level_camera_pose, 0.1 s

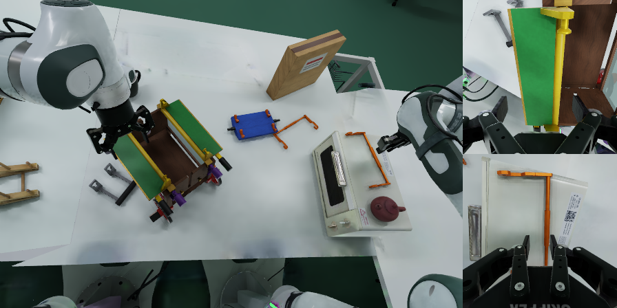R 643 599 358, 11 99 1, 97 -11 20, 34. L -155 592 279, 14 96 -25, 77 5 64, 85. Camera 868, 17 89 43, 98 -19 0
R661650339511599501597489520034 L461648320514596475577505564085

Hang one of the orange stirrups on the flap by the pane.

R663650339515599502597485520035
